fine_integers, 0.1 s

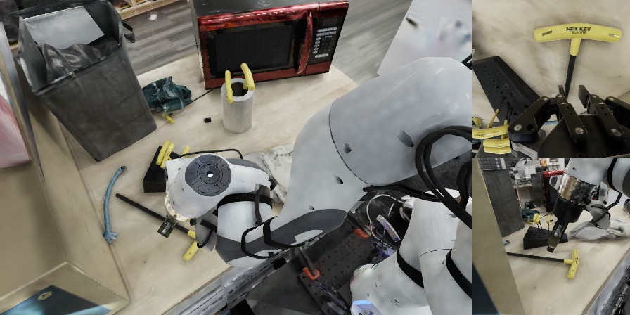R 433 354 66, 34 18 -92, -48 88 -1, 31. Camera 110 383 760, 46 -31 -83, -57 -82 0
43348,35397,6587,-6784,26719,1254,3091

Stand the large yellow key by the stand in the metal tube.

42757,35764,5905,-6676,26571,1444,3044
